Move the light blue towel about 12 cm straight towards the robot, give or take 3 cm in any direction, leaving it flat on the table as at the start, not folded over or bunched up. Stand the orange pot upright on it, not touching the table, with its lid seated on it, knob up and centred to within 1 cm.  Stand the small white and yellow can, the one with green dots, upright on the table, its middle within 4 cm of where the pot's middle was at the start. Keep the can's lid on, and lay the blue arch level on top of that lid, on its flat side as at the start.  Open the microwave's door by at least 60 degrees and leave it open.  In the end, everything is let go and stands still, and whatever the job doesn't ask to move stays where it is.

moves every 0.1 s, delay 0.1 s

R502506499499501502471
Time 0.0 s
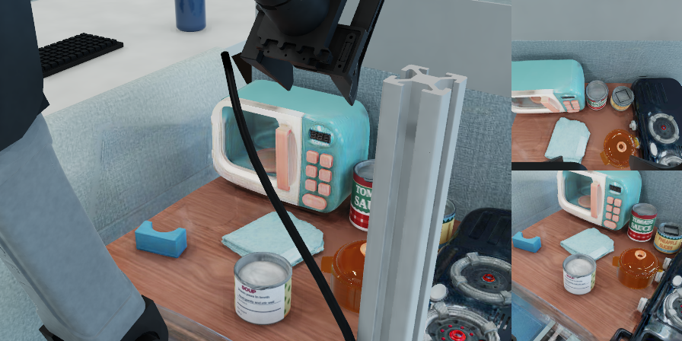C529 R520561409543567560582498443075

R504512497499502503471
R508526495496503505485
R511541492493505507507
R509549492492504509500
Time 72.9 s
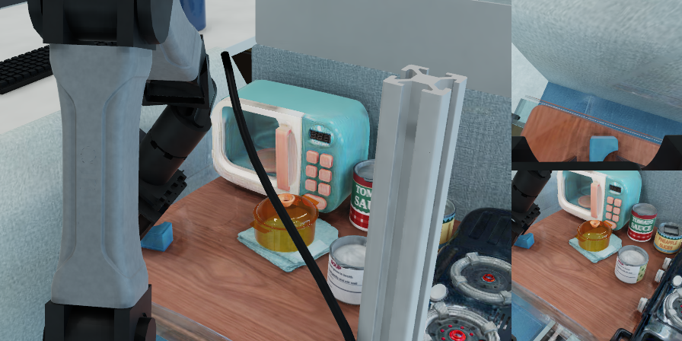C529 R463621428444581517530501595043

R502500500500500499490
R502500500500500499490
R502499500500500499490
R502499500500500499491
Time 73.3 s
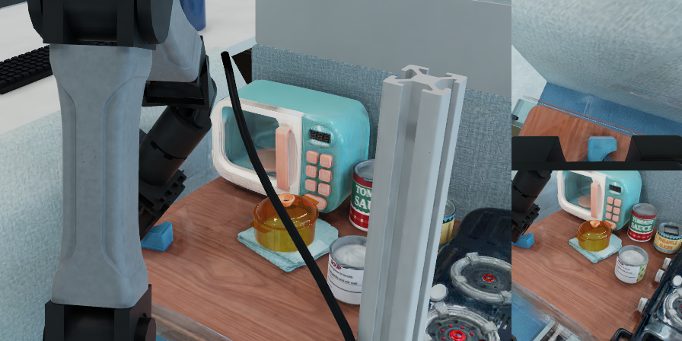C529 R463621428444581517531501595018

R502500499500500499495
R502499499500500499490
R501499499500500499493
R501499499500500499495
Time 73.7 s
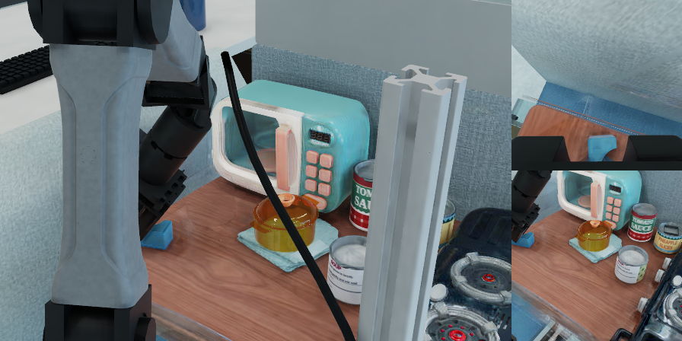C529 R463621428444581517531501595014

R501499499500500499493
R501499499500500499505
hold
R501491499
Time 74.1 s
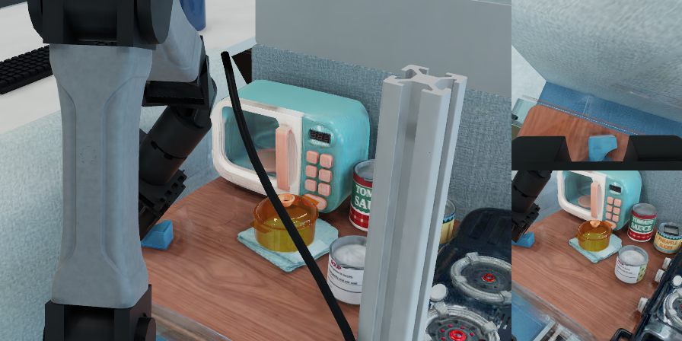C529 R463621428444581517531501595014

R501483499
R500469499500505500500
R499456501500509501500
R501446504502516502500
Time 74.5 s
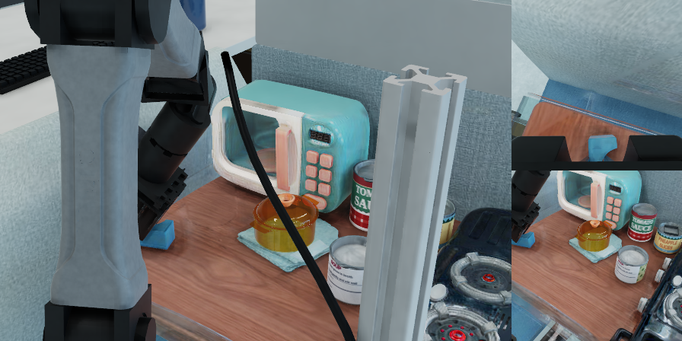C529 R464619426446583517532502595014

R503444506502522502500
R513454502501526502500
R523464497500529502500
R534476491499530503500
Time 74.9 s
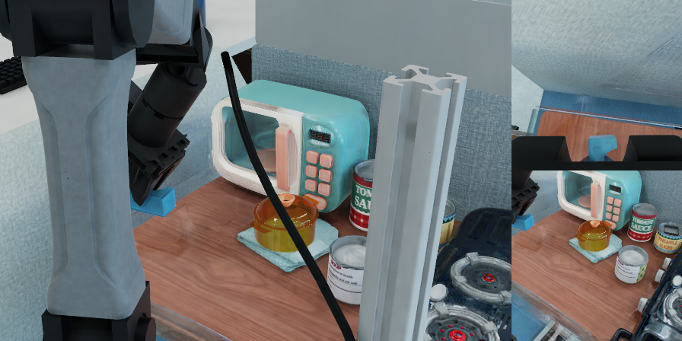C529 R465605427451582529549499587014

R542486486499531503500
R532494489499523503500
R530495491500521502500
R533492494502522502500
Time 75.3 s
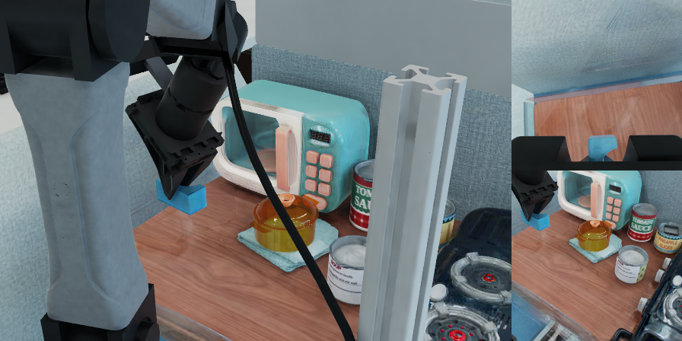C529 R477601422460583539572501570014

R526491497503517501500
R533489496504520501500
R535489495504522501500
R527491496504517501500
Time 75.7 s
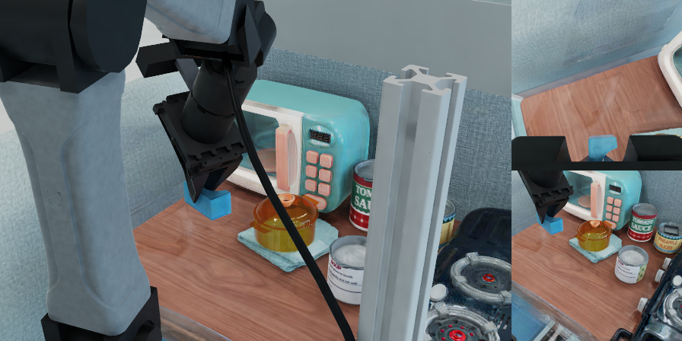C529 R485600418468583545583502555014

R533491494504520501500
R535491494504521501500
R528492496504517501500
R533491495504519500500
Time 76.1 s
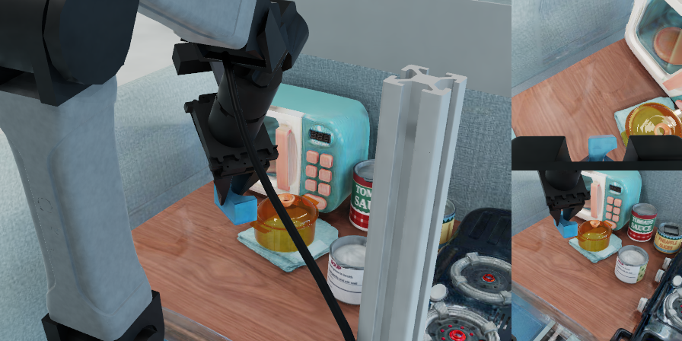C529 R495599414478583551593502537014

R536490494504521500500
R528491496504517500500
R534491493504520500500
R536490493504521500500
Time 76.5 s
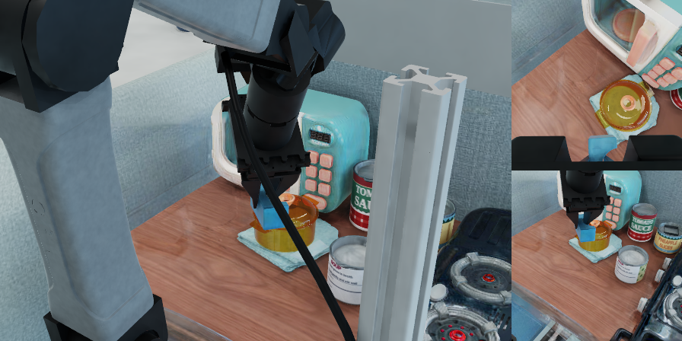C529 R505598411489584554598501519014

R529491495504517500500
R535490494504520500500
R536488495504520499500
R531488498505517499500
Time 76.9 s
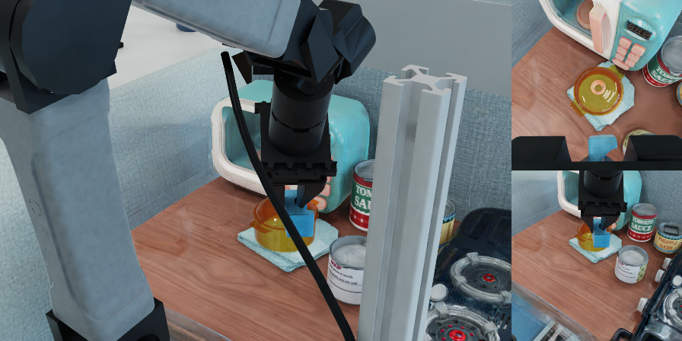C529 R513598407498584554600502500014

R534489498505518498500
R531490501506518498500
R531491502506518498500
R525492504505513498500
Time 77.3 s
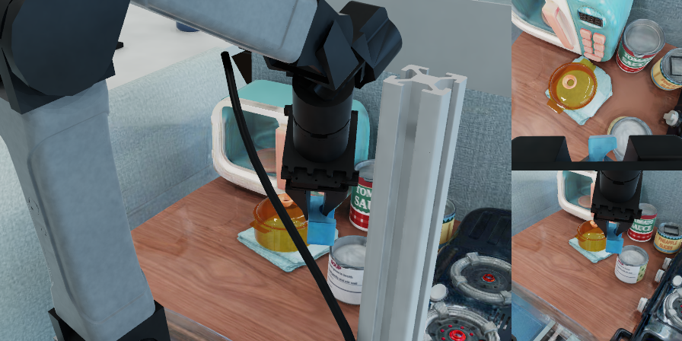C529 R520598403508584554598502482014

R520497505504512498500
R516501506504511499500
R515504506504511499500
R512508504503510500500
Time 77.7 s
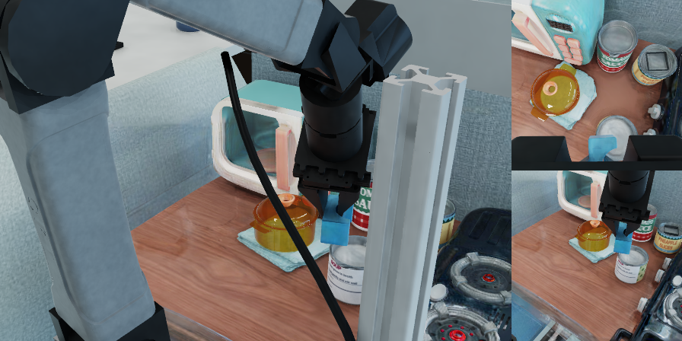C529 R525597403516583553596500472014

R510510502503509501500
R508511502502508501500
R508511503502508501500
R507510504502507501500
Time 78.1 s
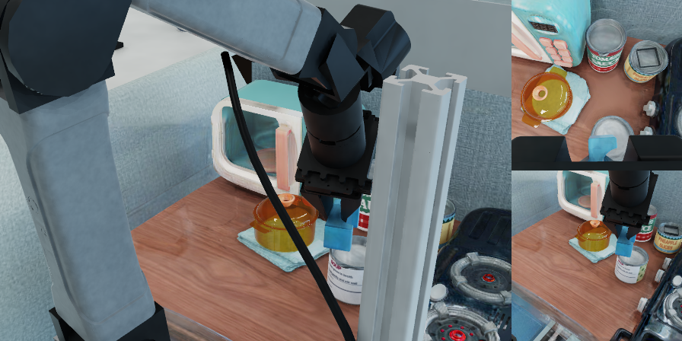C529 R526599403520583553593500465014

R506508504502505501500
R505506504502503501500
R505504504503502501500
R504504504
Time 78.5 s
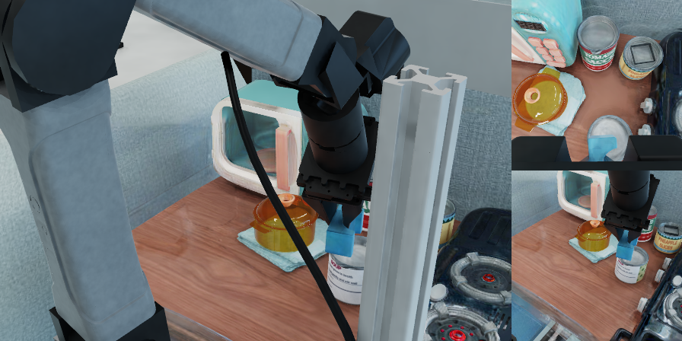C529 R527600403523583552592500461014

R503504504
R502504504
R502503503
R502502502
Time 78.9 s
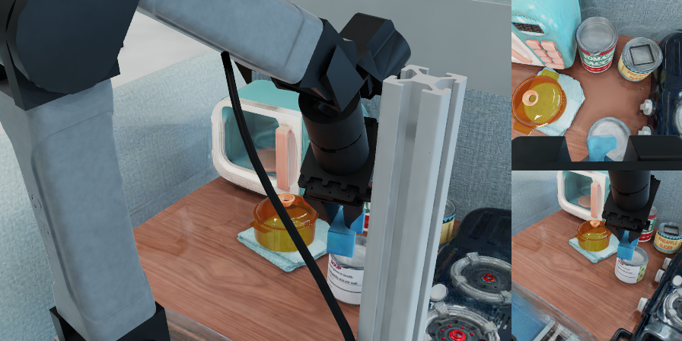C529 R527601403523582552592500460014

hold
hold
R498499501
R498499501
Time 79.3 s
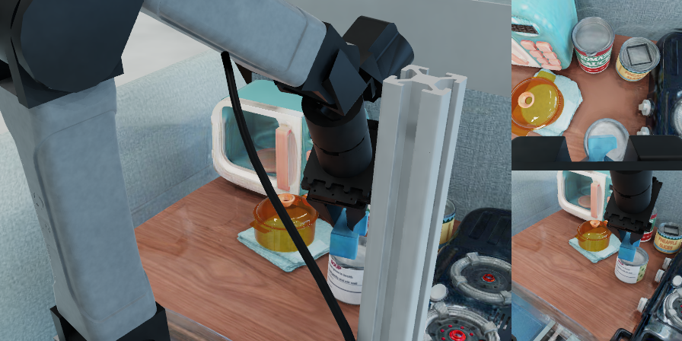C529 R528601403524582552591500459014

R498499501
R498499501
hold
hold
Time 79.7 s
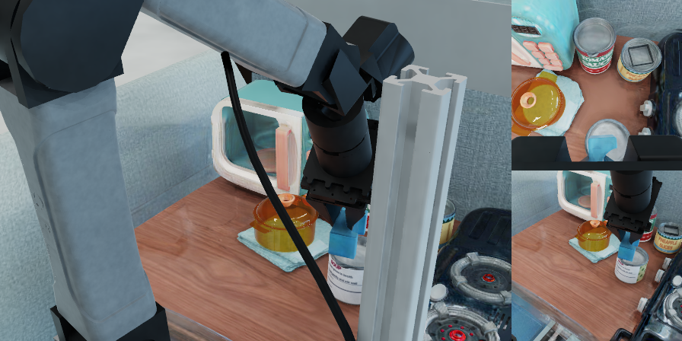C529 R528601404523582553591501459014

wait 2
R506501504
R510503508
R512503509
R515499512
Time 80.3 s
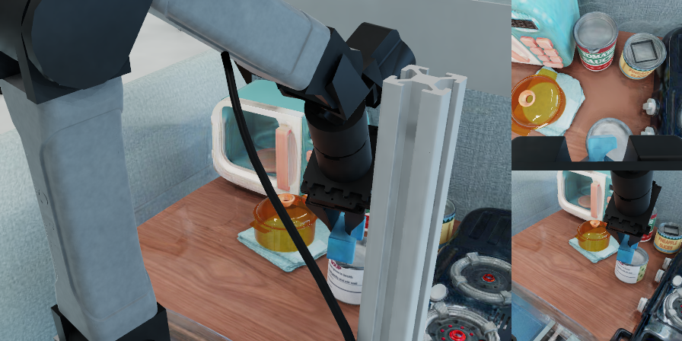C529 R527604404520583551591503459014

R518493514503500496500
R519491516504500495500
R516493513503500495500
R513494510503500495500
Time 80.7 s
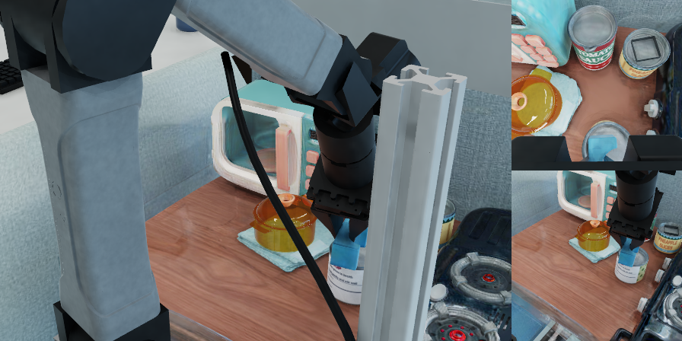C529 R529606405520584551591503459014

R511496508503500496500
R509498507502500496500
R508500506502500497500
R506501504501500497500
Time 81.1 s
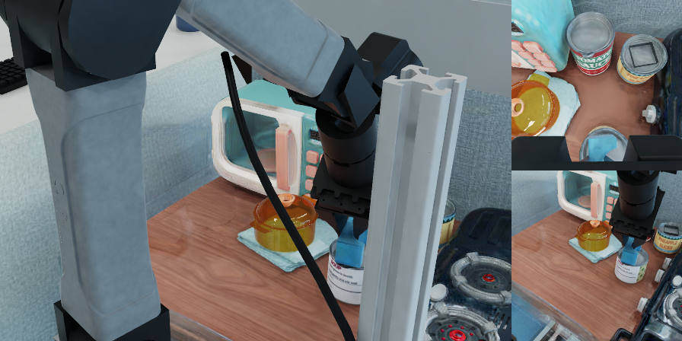C529 R531606406521583552591502459014

R505501503
R504502502
R503502501
R502502500
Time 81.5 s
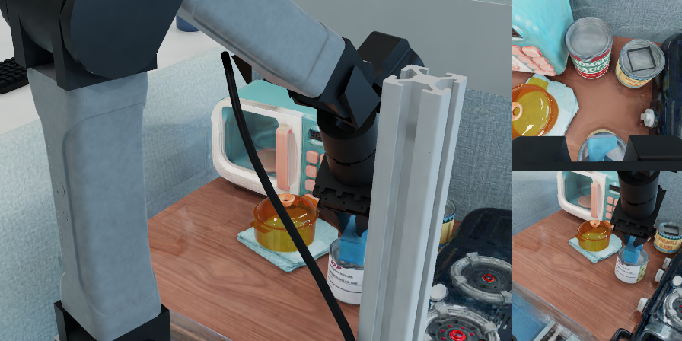C529 R531606407522582553591502459014

R502502500
R502502500
R502502500
R501502499
R501502499
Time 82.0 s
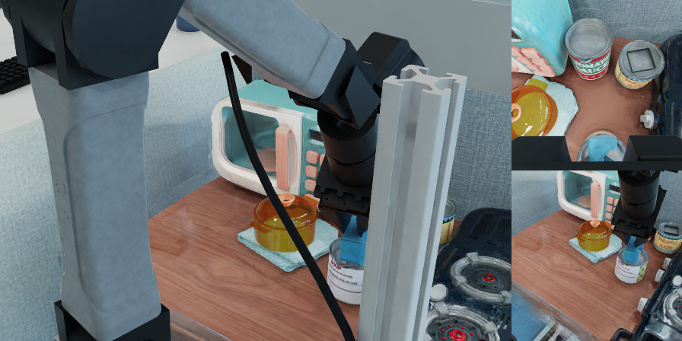C529 R532606407523582553591501459014

hold
hold
hold
hold
R500500499500500500540
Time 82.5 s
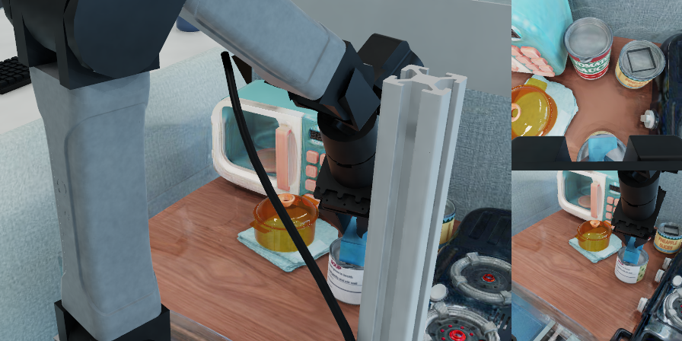C529 R532607407523582553591501459014

R500500499500500500540
R500500499500500500536
R500500500500499500515
hold
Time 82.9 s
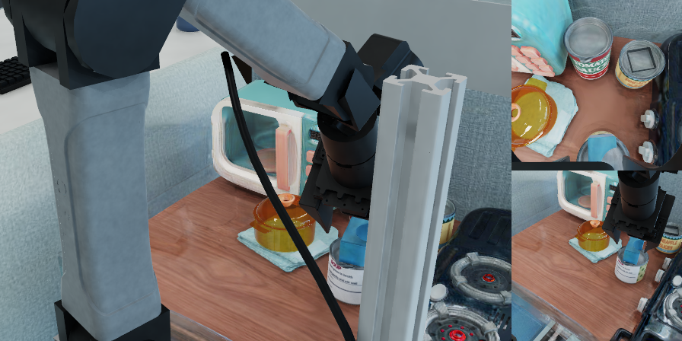C529 R532607407523582553591501459059

hold
hold
R500493498
R499487497
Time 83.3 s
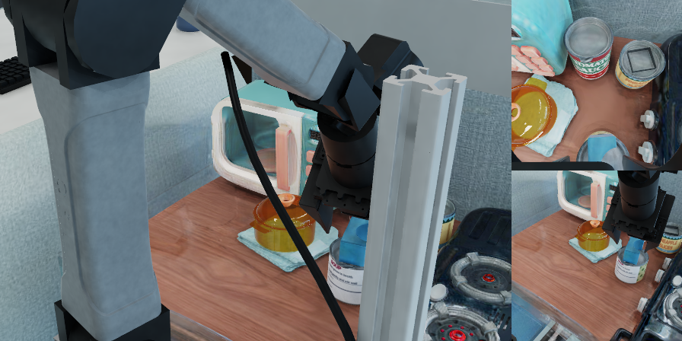C529 R532607407523582553591501460059

R499471495500503500500
R498456494500505500500
R498447497503511498500
R498446500505516497500
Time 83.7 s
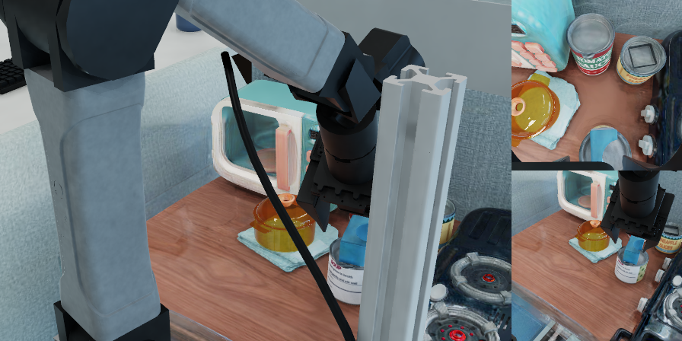C529 R531603406522583552591501459059

R486469501505521498495
R474492503504523499495
R463510505503525500490
R462520504504527499490
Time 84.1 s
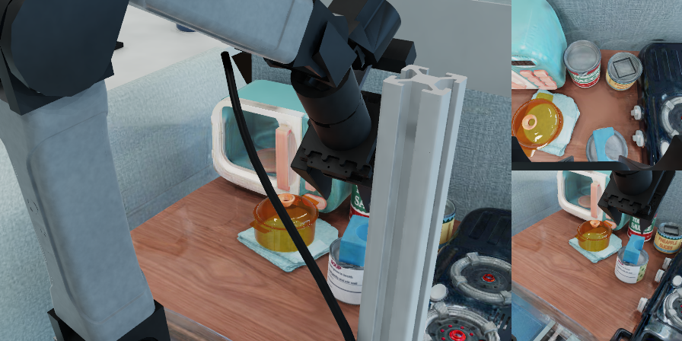C529 R527596407534580550584499445052

R479511504505524498490
R484505508508526495490
R485502512510527493490
R485500512510522493490
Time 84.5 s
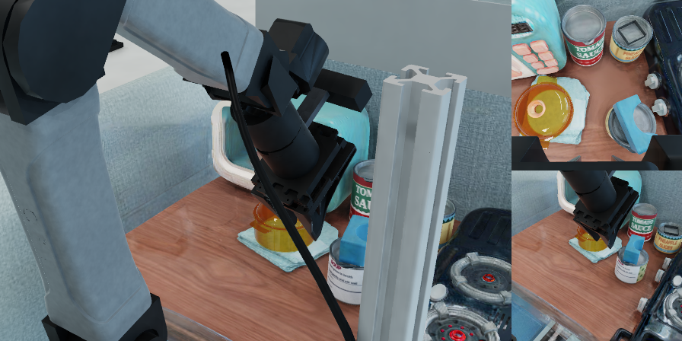C529 R516605407542581541571498430028

R483504509509522495490
R488503508509522495490
R487505508508521495495
R487506507506517496491
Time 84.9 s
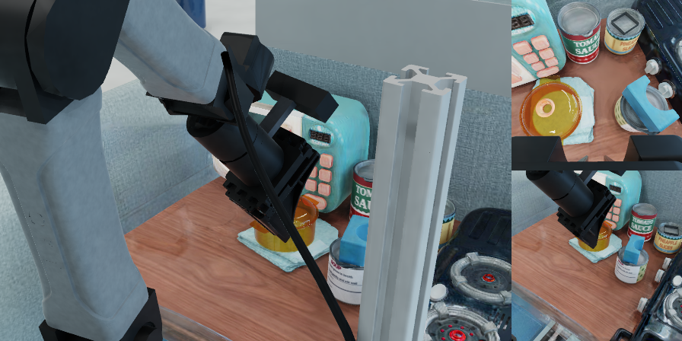C529 R510608409553577536559497419015

R492508504505516497494
R495508502505515497500
R495507502504513498495
R495507502504511498500
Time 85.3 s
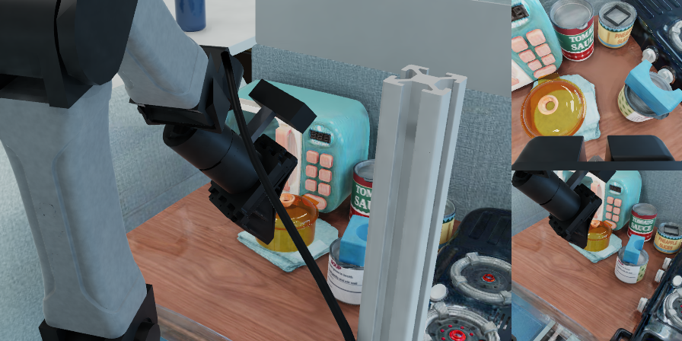C529 R506611411559574531549497413000

R495505503504509499500
R496503503504507499500
R497504503503507499500
R497506503503507499500
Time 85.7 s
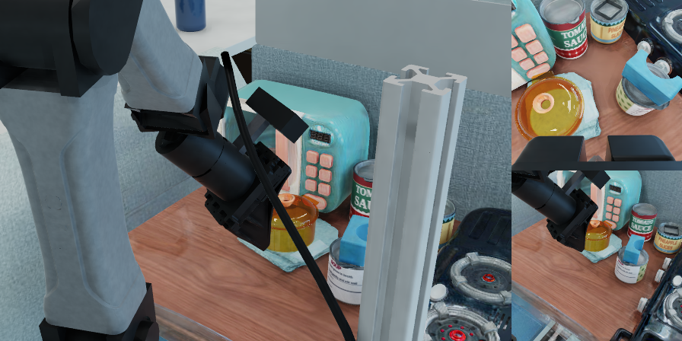C529 R505613411562573527542498409000

R497505502503506499500
R498502503503504499500
R498499504504503499500
R498498504503502499500
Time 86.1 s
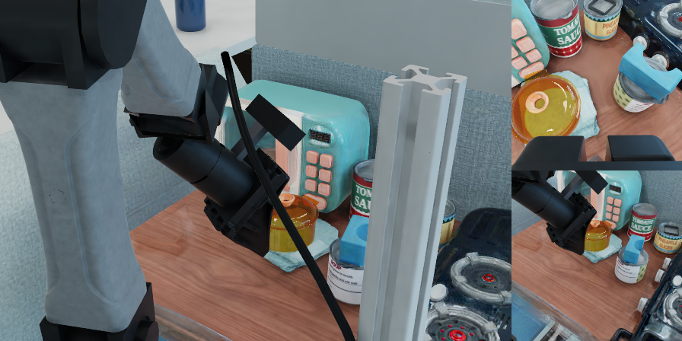C529 R505615410564573525538498408000

R498499503
R497499503
R498499502
hold
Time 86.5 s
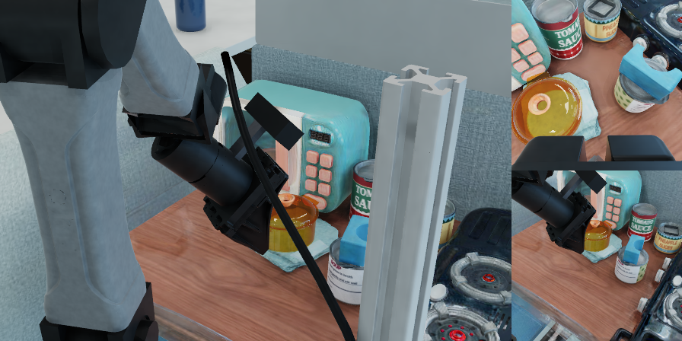C529 R505615411565572525537499407000

hold
hold
R505501503
R511502506
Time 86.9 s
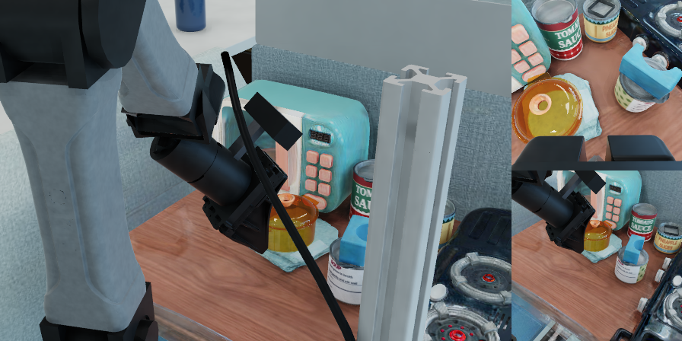C529 R505615411565572525537500407000

R522503511
R532502516
R530502518
R521501522504496501500
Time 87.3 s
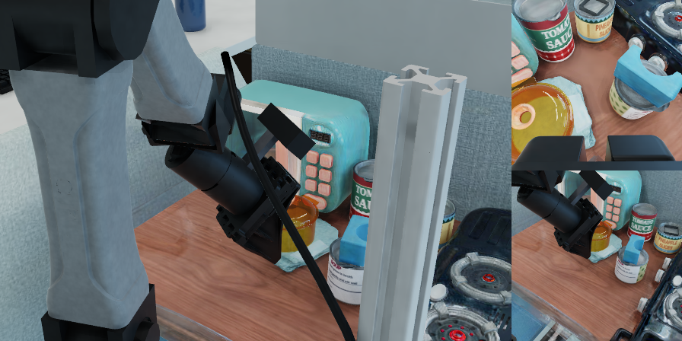C529 R511619411566572521534496406000

R510502521505495501500
R504504517504495502500
R502506514503496502500
R501509510503496502500
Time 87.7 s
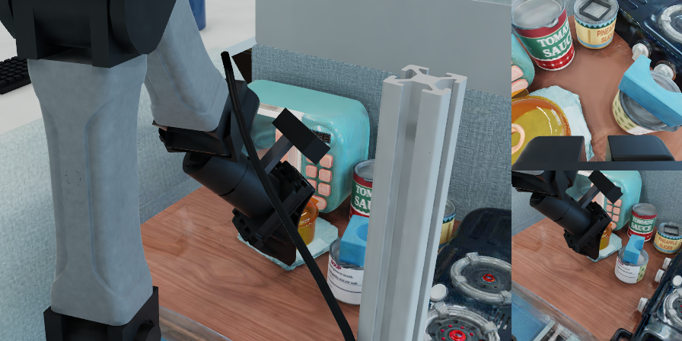C529 R514621413567571522534497406000

R500510507502496502500
R499511505502496502500
R493510497500497503500
R488509490499498504500
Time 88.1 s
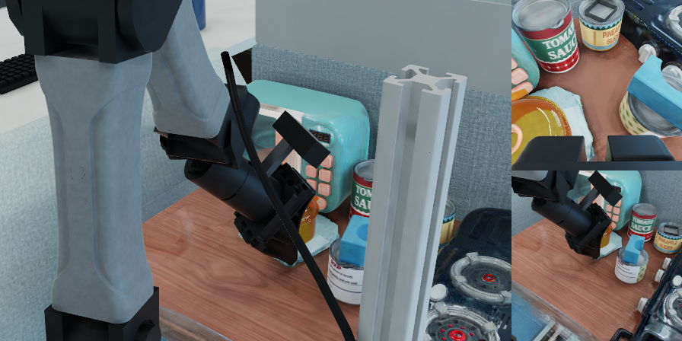C529 R515623416568569525535500406000

R479509479497500505500
R470509470496501505500
R463510462494501506500
R462510457493502506500
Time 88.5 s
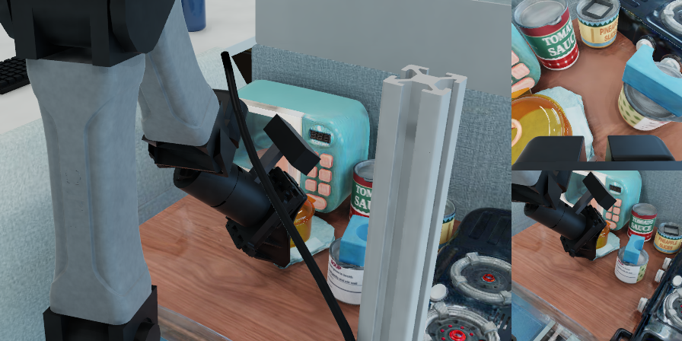C529 R511623414568568527534504406000

R463510454492503506500
R464511451491504506500
R465511450490505506500
R467510449490505506500
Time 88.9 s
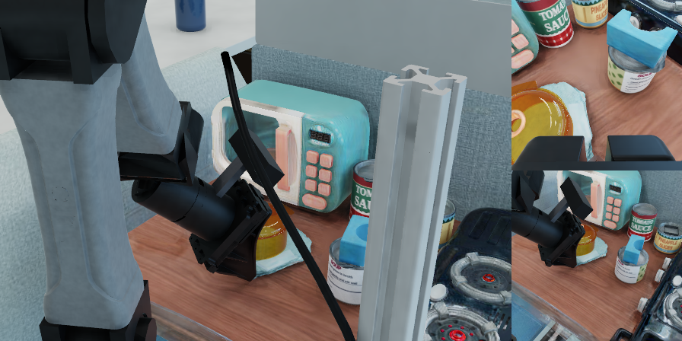C529 R500623406567569527532506406000

R470507451492506505500
R471507449492506504500
R477507454491506503500
R483507458490506503500
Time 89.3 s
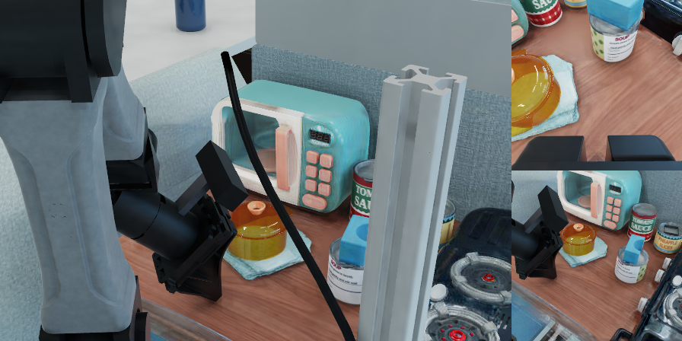C529 R490624398566570526530507405000

R491503466490505503500
R495500470490503504500
R498497476490502504500
R499495484492501504500
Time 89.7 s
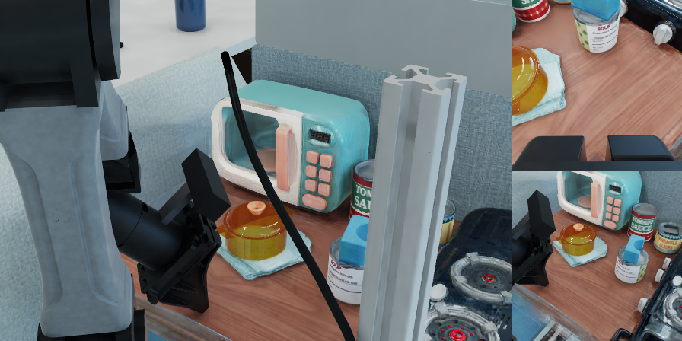C529 R488624393568570521526504403000

R498491493494500504500
R498488496495500504500
R499470501495499504500
R500452507497499504500
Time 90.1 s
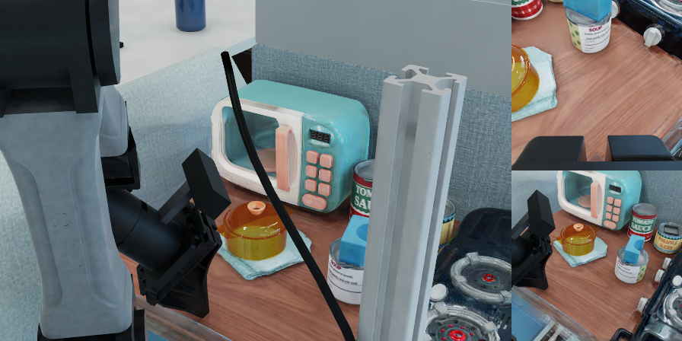C529 R488622390568571518525500403000

R500457508498499504500
R499473501497499504500
R499492490493499504500
R499498487492499503500
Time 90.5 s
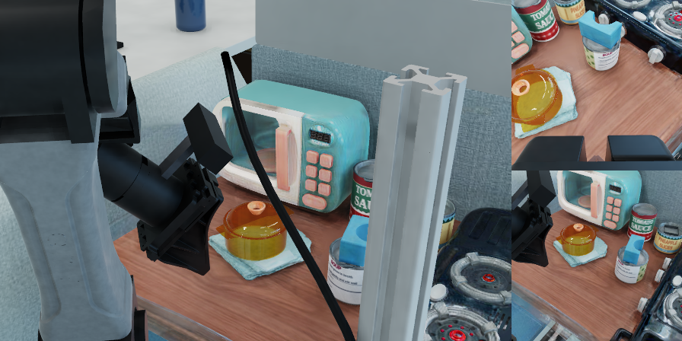C529 R488611395568571521525504403000

R498498491495499504500
R498497494496499504500
R498497497497499504500
R498496501
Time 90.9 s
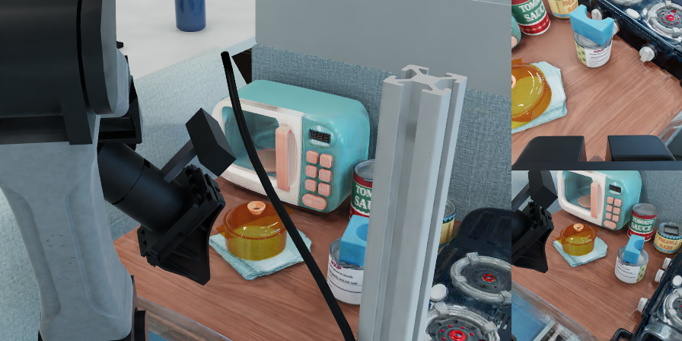C529 R488612392567573516525499403000

R498496504
R498496504
R500498503
hold
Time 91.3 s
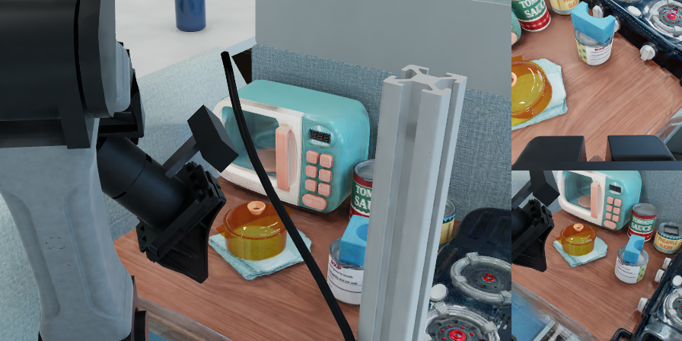C529 R488611392565574516526499403000

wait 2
R501501507501498499540
R502502512502496498540
R504504527503492496540
R506507541504488495540
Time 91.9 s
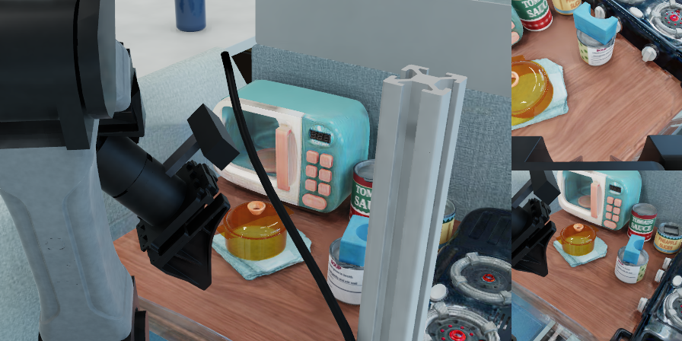C529 R488611393565574518528498404040

R505506536503490495526
R506504541505488494515
R505502542506488494500
R506503542506488494500
